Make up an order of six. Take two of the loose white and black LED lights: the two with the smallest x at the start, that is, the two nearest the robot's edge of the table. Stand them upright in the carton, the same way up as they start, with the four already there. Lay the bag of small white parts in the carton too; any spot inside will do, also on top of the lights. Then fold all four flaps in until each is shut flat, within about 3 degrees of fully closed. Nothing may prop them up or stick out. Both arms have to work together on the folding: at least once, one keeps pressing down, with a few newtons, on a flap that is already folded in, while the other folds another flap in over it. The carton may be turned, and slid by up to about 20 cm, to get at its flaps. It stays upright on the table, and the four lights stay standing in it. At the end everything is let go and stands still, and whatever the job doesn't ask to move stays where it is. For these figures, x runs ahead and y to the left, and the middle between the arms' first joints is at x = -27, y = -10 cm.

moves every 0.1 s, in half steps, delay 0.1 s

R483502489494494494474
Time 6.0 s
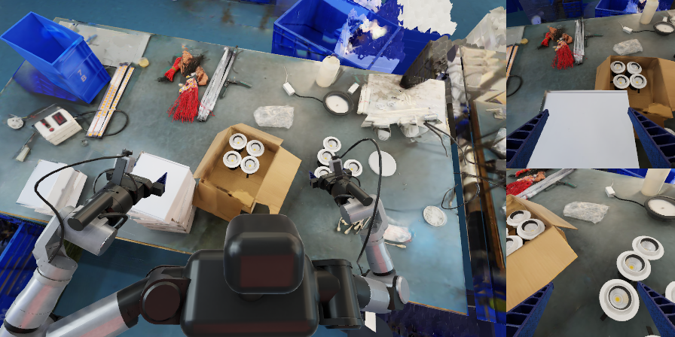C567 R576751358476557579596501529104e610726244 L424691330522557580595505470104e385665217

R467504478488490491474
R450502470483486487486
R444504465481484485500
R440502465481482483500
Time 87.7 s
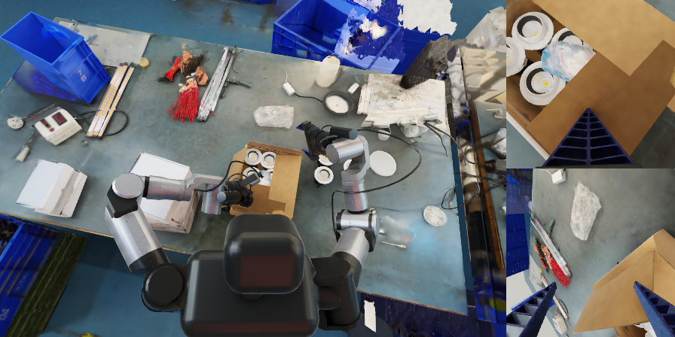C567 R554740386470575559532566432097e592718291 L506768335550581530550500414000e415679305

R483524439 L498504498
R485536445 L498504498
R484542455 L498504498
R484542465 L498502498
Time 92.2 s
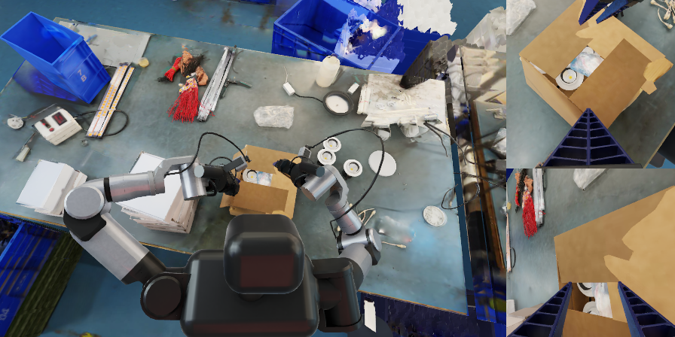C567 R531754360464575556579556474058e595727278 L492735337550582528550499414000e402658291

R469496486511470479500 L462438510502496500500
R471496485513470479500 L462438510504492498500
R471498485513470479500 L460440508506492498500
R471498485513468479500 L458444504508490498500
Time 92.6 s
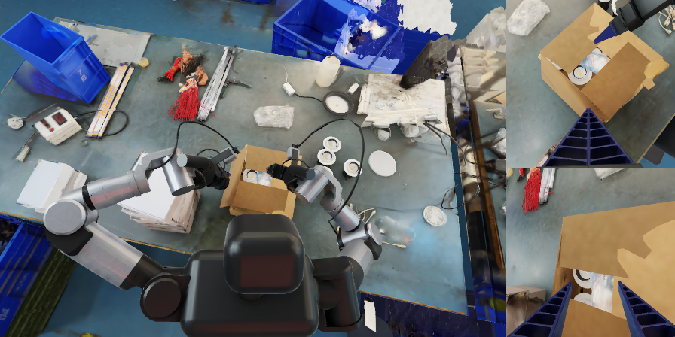C567 R524754357463576554589545498058e595725282 L484723339549581531554500416000e396655282

R471498485513468479500 L458444504510486495500
R469498486511470479500 L456448500510482493500
R469498486511470479500 L454450498510478493500
R469496486513470481500 L452450498512476493500
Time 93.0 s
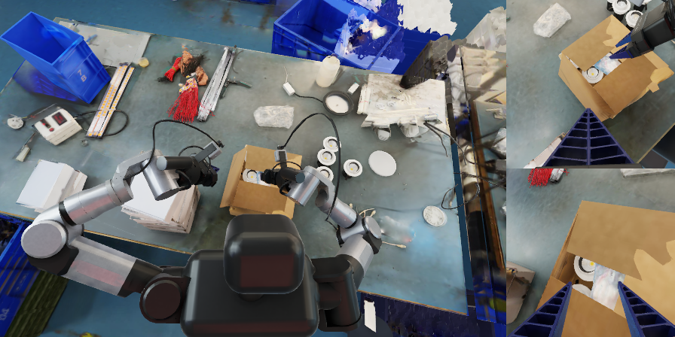C567 R518754353463577552593530522058e594722286 L474713339547577542564502423000e390654271

R467498484513470481500 L452450498514474493500
R467498484513470479500 L450454497516472493500
R465498482513470479500 L452454494516472493500
R463498482513468481500 L452454494514470493500
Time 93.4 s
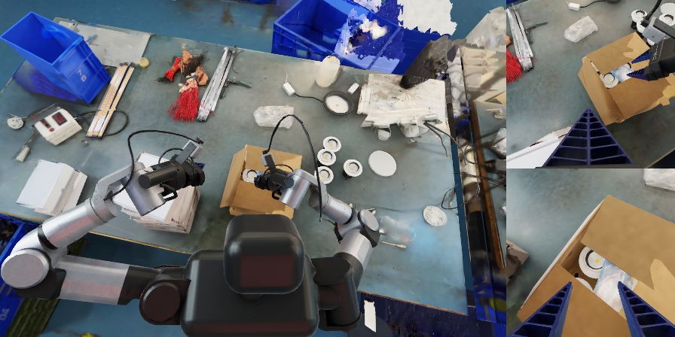C567 R511755350463578551589513544058e591720290 L462703340540570558579505439000e385654258

R463500482513468481500 L450454497516470493500
R463500482513470481500 L450454497516472493500
R463498480513470479500 L450454495516472493500
R463498482513470479500 L458460496514476495500
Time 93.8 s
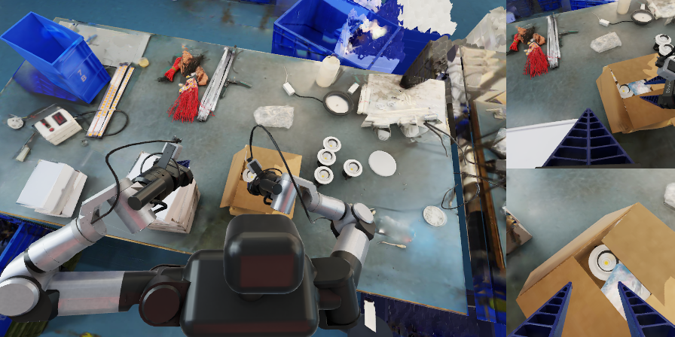C567 R504755346463579550577496564058e587718295 L451694339529562573591505460000e383656247

R463498482513470481500 L468470496510482495500
R465500482513470481500 L486482497506490498500
R463502482515470481500 L498492498e496508504
R463502484515470481500 L504498500
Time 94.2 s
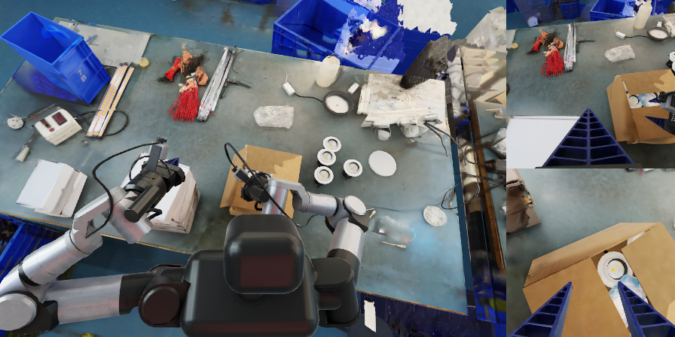C567 R497755342463579549560480578058e581715299 L445689339521557580596505471000e382657242

R465502482513470479500 L502498500
R465500484515470479500
R465500484515470481500
R467502482513470481500
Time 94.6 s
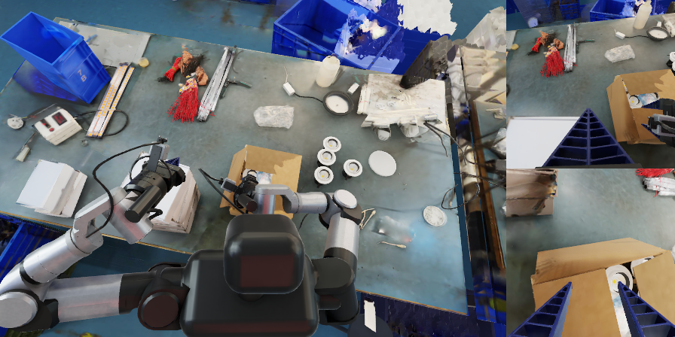C567 R489756338464579549537464586058e574712304 L445689339521557580596505471000e382658243

R467502484515470481500
R465502486515470481500
R467502484515470481500e465468520
R467500484515470481500e465466520
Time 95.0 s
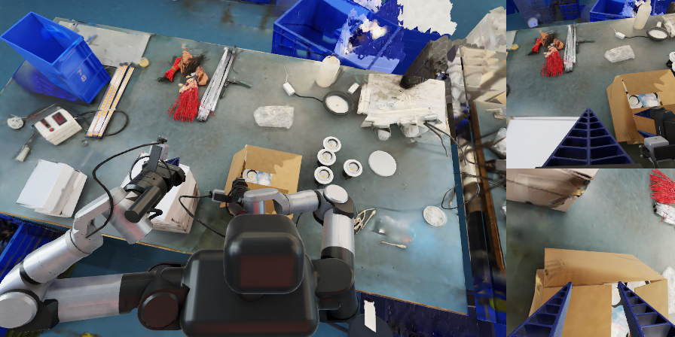C567 R482757335464579549511451587058e568709307 L445689339522556580596505471000e382658243

R467502484515470479500
R465502484515470481500
R467502484515470481500
R465502484515470481500
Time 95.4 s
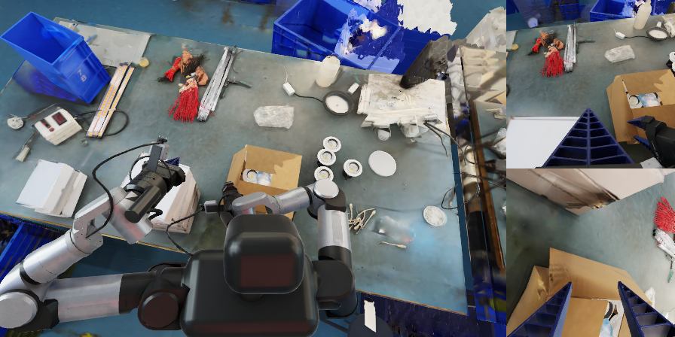C567 R475758331464579550485443580058e560704310 L445689339522556580596505471000e382658243

R463500484515470481500
R465500484515472481500
R465502484515472481500
R463510484515470481500e458472504
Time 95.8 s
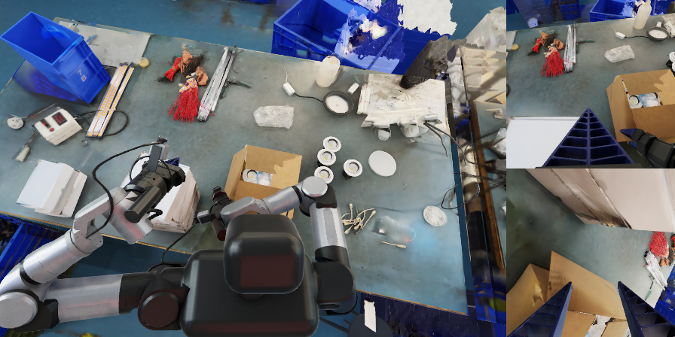C567 R468758327464579550460438568058e551700311 L445689339522556580595505471000e382658243

R463516484515470483500e458474500
R473536489515478489500
R484556493514488495500
R496570494510494499500
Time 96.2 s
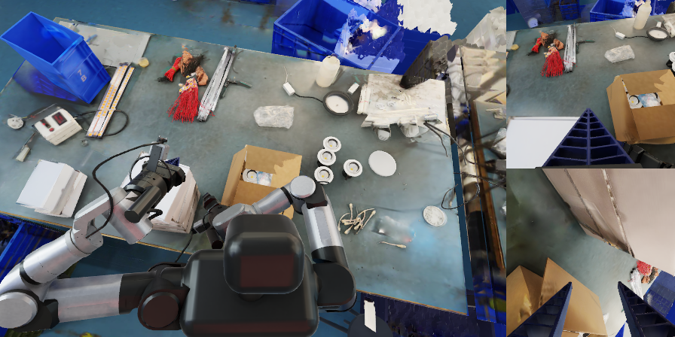C567 R461764325462576552443436552058e544699310 L445689339522556580595505471000e382658243

R502570498508498504500
R506572500506500504500
R504568498506500504500
R504542498
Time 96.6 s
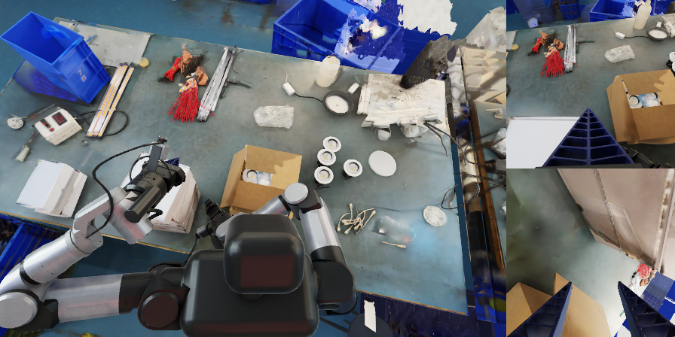C567 R460778325459571557444431546058e543707307 L445689339522556580595505471000e382658243

R502534498502500502500e507534484
R498534500504500504500e509540482
R504538498502502502500
R502528498
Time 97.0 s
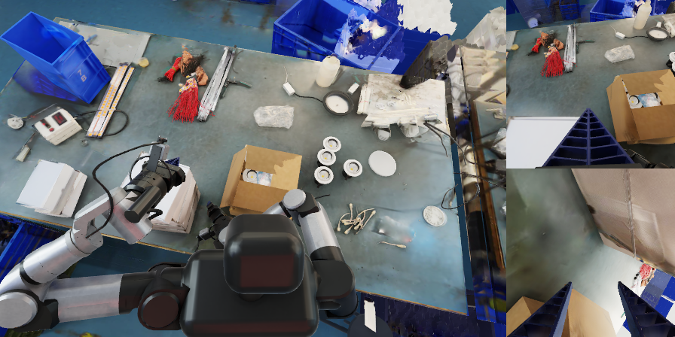C567 R460785325458569559445429544058e544714304 L445689339522556580595505471000e382658243

R500518500
R500514500502500502500e513526485
R500512500e515530483
R504516500
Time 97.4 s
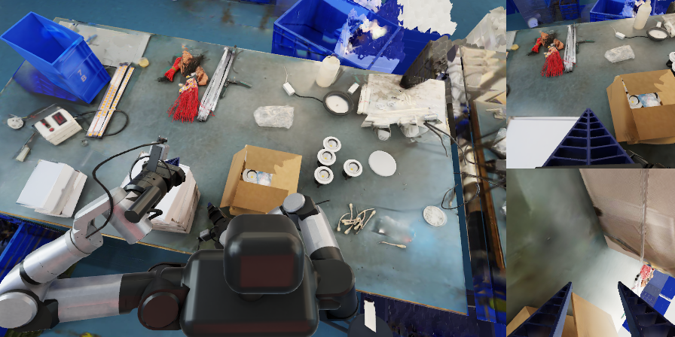C567 R460789324457568560446428543058e545718302 L445689339522556580595505471000e382658243

R502510504500502502500
R502510504
R502512500502500502500e511522485
R500510500e513524483
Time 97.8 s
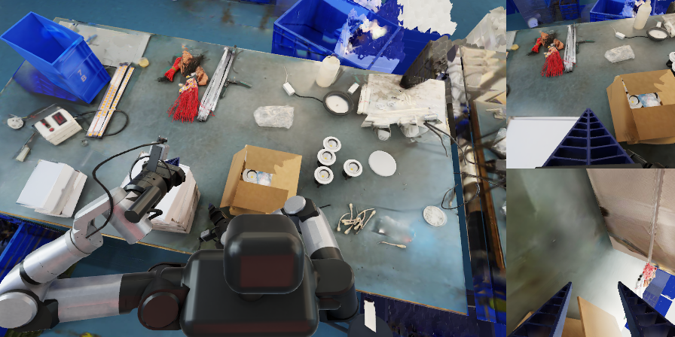C567 R460791325456567560447427543058e546721300 L445689339522556580595505471000e382658243

R502508500
R502500504
hold
hold
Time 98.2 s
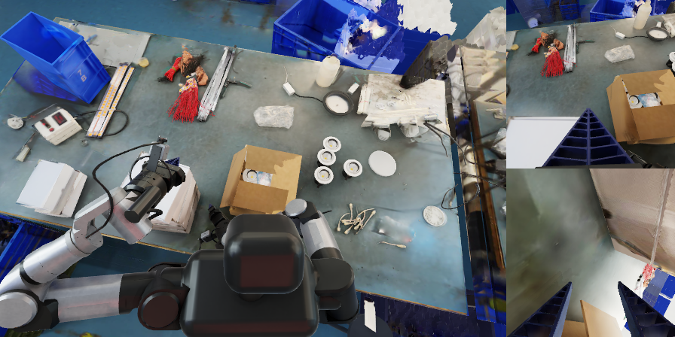C567 R460793324456566560447426542058e547723298 L445689339522556580595505471000e382658243

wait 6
R503504514
R507506528
R510506536
R508506534
R505490526e514500503
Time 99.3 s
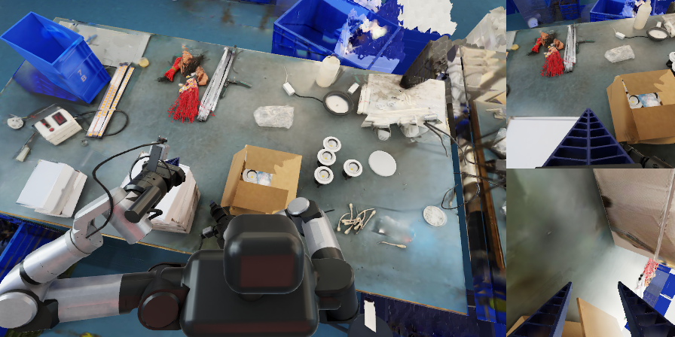C567 R462794329456566560447426542058e549722299 L445689339522556580595505471000e382658243

R505476522e514496505
R498454508
R494436504
R486426503498498500500
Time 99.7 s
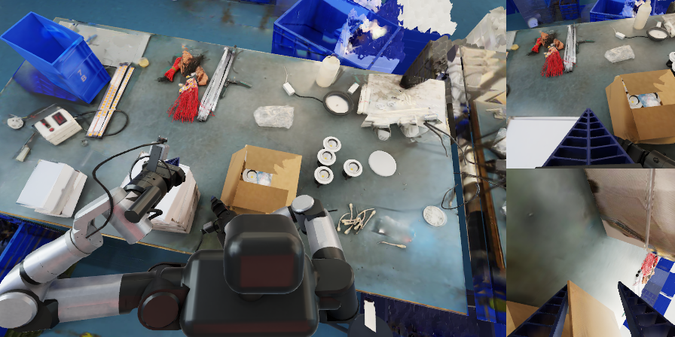C567 R462788333457567560447427543058e551720301 L445689339522556580595505471000e382658243

R484428503496500498500
R478428507494500496500
R474428507492500492500
R480424507492500492500
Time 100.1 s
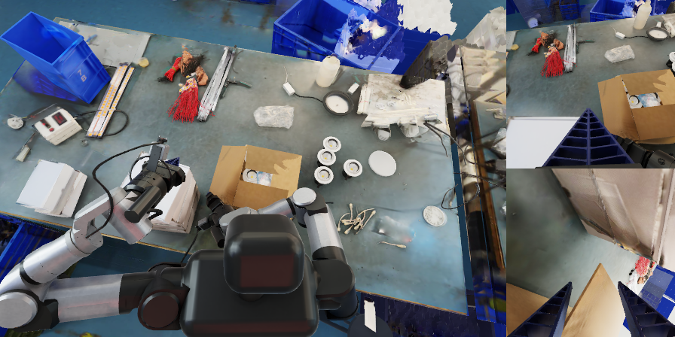C567 R460774333459572557444431547058e549713305 L445689339522556580595505471000e382658243

R486422507490500493500
R502424506492500494500
R510424505494500496500
R526432501
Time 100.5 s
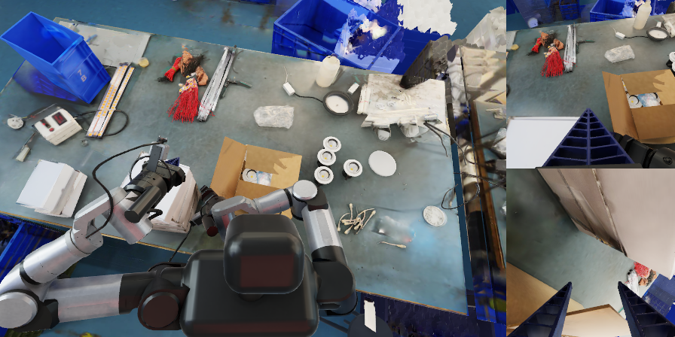C567 R459760332463578550440439552058e546704309 L445689339522556580595505471000e382658243

R534434500
R546444496
R552450493e543460514
R558462491e551460511
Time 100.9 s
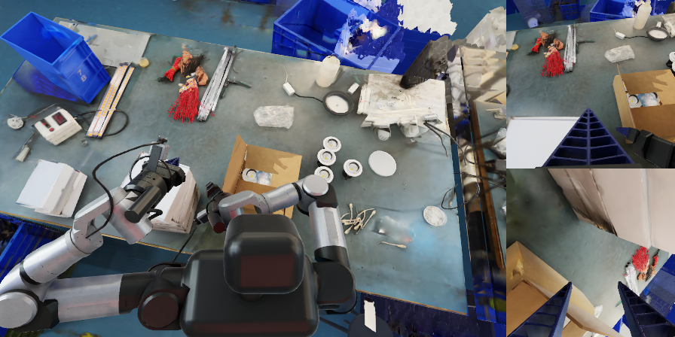C567 R467748331464579549440440552058e552698311 L445689339522556580595505471000e382658243

R562470491
R566484489
R567494487
R567504487e564480495
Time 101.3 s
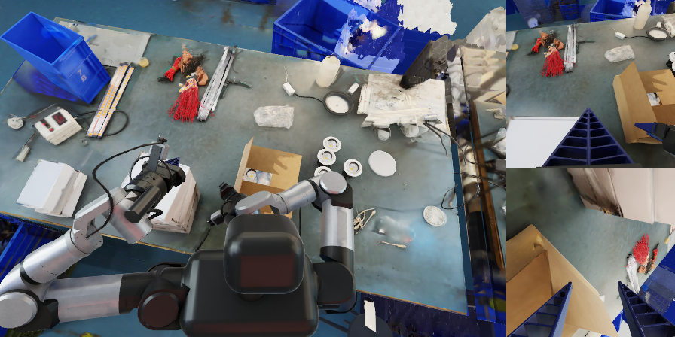C567 R481744329463578550440439552058e564693312 L445689339522556580595505471000e382658243

R565512485e566478491
R561526485
R557538485
R548548490
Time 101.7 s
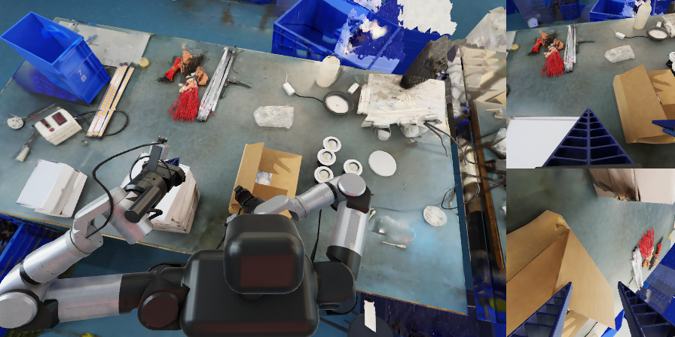C567 R494746327463578551440438551058e577691310 L445689339522556580595505471000e382658243

R536550494
R520532495
R514528497
R512530503
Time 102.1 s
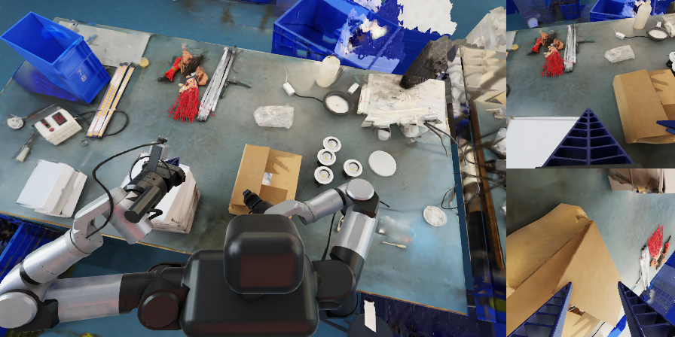C567 R500754326463578550440439552058e585695306 L445689339522556580595505471000e382658243

R516534503
R512528503
R508522502
R504516500
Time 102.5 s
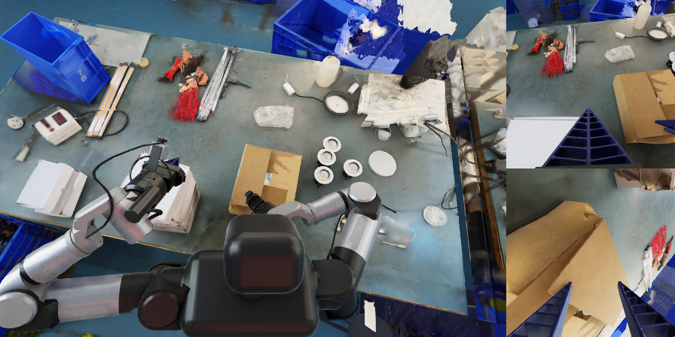C567 R502759327463578550440439551058e588697305 L445689339522556580595505471000e382658243

R502514500
R502514500
R500514498
R500514498
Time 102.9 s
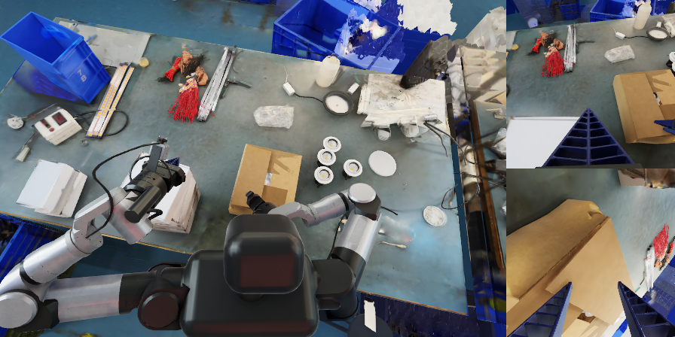C567 R503762327464578550440439552058e589698304 L445689339522556580595505471000e382658243

R500516498
R500514498
R498508498
R498504498
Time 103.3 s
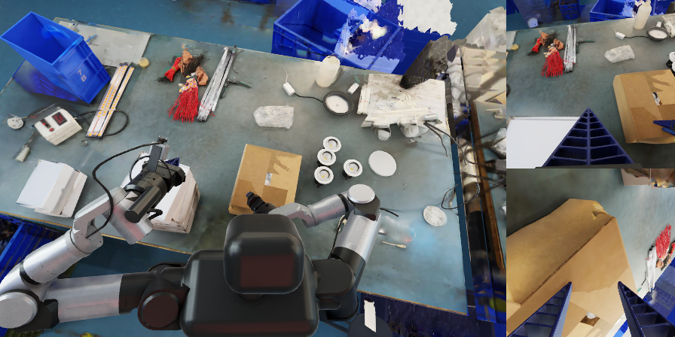C567 R503764327464578551440439552058e589699303 L445689339522556580595505471000e382658243

R498504498
R498504498
R498504498
R498504498
R500502498
R500502498
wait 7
R500482498 L500500500500500500540
R500462498 L500500500500500500540
R504438504502500502540 L500500500500500500540
R510430507502500502540 L500500500500500500540
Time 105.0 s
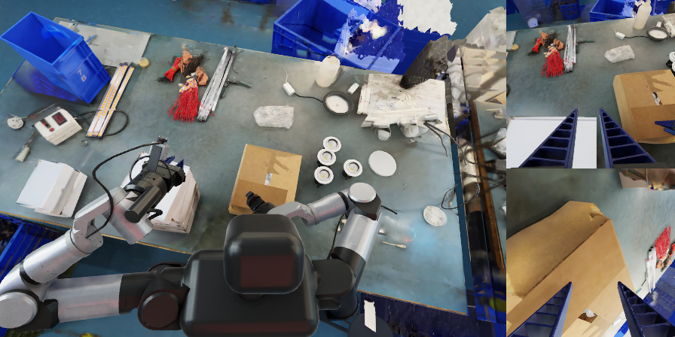C567 R503760326464579549440440552064e589696304 L445689339522556580595505471037e382658243

R519430511504500500531 L500500500500500500540
R523436513504500500512 L500500500500500500540
R516460509 L500500500500500500529
R514466507 L500500500500500500514
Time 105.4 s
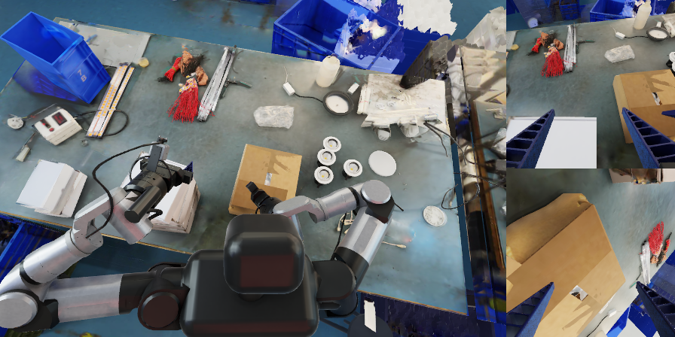C567 R507748328464579550440440552102e593687304 L445689339522556580595505471094e382658243

R516466503
R514464507
R512472507e515488489
R508480506e512496493
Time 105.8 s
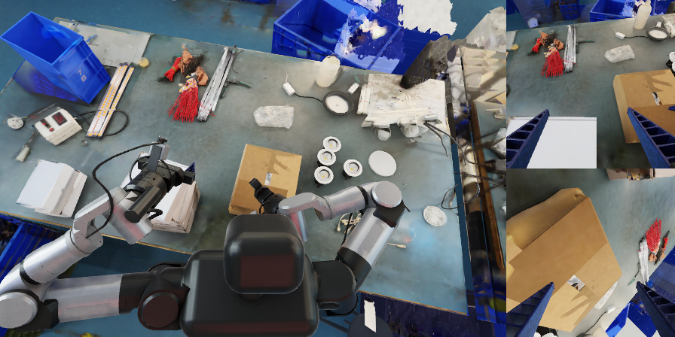C567 R510742328464579549439440552102e596682302 L445689339522556580595505471103e382658243

R508484502
R510484501
R506484502
R506486502
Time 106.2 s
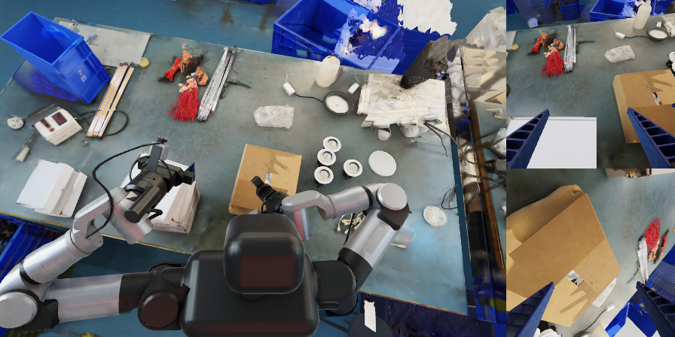C567 R511740329464580549440440553102e598681301 L445689339522556580595505471103e382658243

R506486504500500500500
R504490502
R500492504
R500496502
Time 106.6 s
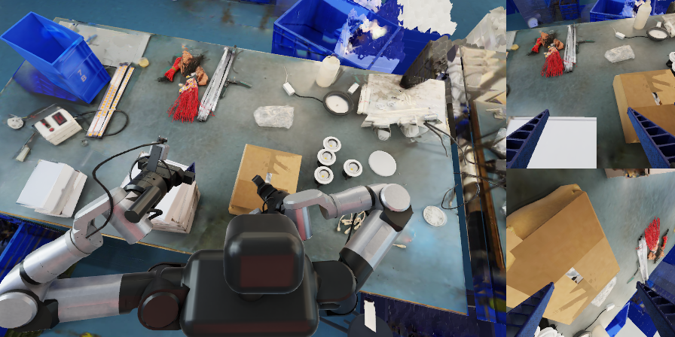C567 R512738329464580548439441553102e599679300 L445689339522556580595505471103e382658243

R500496502
R502496502
R502496502
R500496502
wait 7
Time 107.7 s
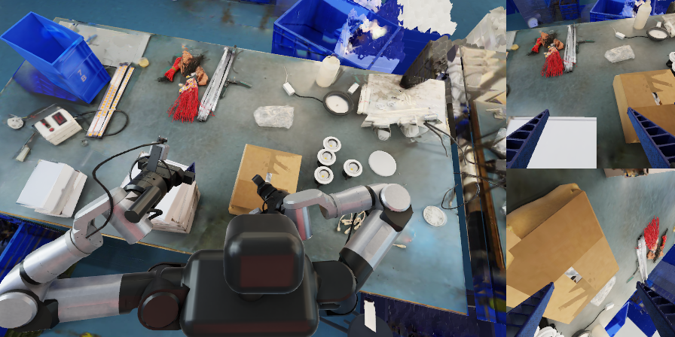C567 R512738330464580549440440553102e599679300 L445689339522556580595505471103e382658243

hold
hold
hold
hold
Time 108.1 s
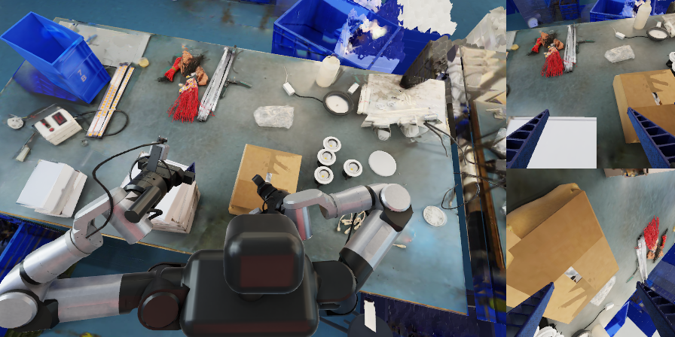C567 R512738330464580549440440553102e599679300 L445689339522556580595505471103e382658243

hold
hold
hold
hold
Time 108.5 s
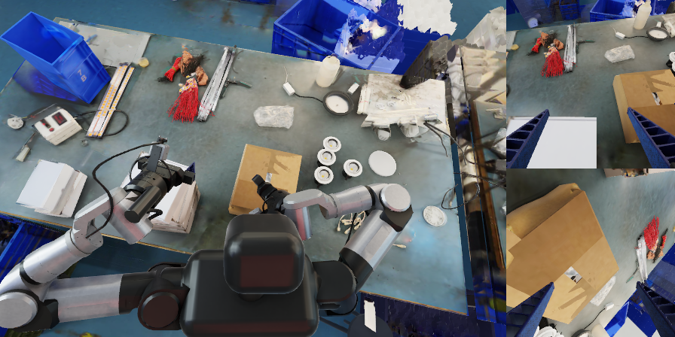C567 R512738330464580549439440553102e599679300 L445689339522556580595505471103e382658243

hold
hold
hold
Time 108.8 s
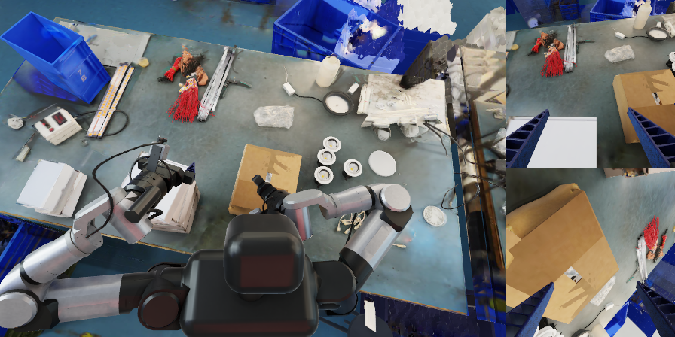C567 R512738330464580549439440553102e599679300 L445689339522556580595505471103e382658243

hold
hold
hold
hold
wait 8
done
